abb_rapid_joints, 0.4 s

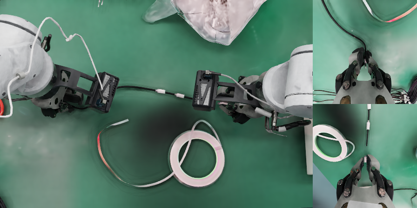R joints -34 -48 12 -107 -37 -15 68, 332 -76 41, 6 29 -96, 98 -18 1, 8. L joints 1 -38 33 -93 61 -41 -8, 336 238 13, -9 -31 -95, -96 29 0, 3. Camera 155 189 866, 21 -15 -97, -2 -99 15
T_ROB_R: MoveAbsJ [-33.7,-48.0,12.3,-107.2,-37.2,-14.7,68.4], vmax, fine, tool0;
T_ROB_R: g_MoveTo 7.7;
T_ROB_L: MoveAbsJ [0.8,-37.6,33.3,-92.8,61.2,-41.1,-8.1], vmax, fine, tool0;
T_ROB_L: g_MoveTo 2.6;

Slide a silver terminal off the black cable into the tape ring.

T_ROB_R: MoveAbsJ [-36.8,-50.4,10.7,-114.8,-40.1,-2.3,72.4], vmax, fine, tool0;
T_ROB_R: g_MoveTo 0.0;
T_ROB_L: g_MoveTo 0.0;
